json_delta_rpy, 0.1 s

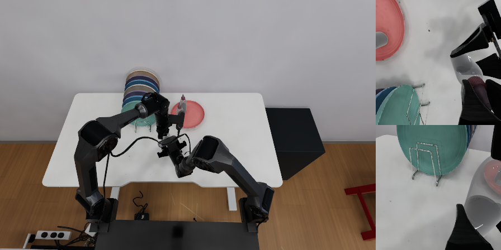R 316 62 101, 82 40 -41, 44 -90 1, 37. L 319 64 190, 0 0 -100, -99 11 0, 21. Camera -152 -47 1011, 53 1 -85, 0 -100 -1

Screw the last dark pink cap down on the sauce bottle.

{"right": {"grip": 0.00}, "left": {"position": {"x": -0.2, "y": -0.1, "z": -0.5}, "rotation": {"roll": 0.1, "pitch": 0.3, "yaw": -12.0}, "grip": 0.10}}
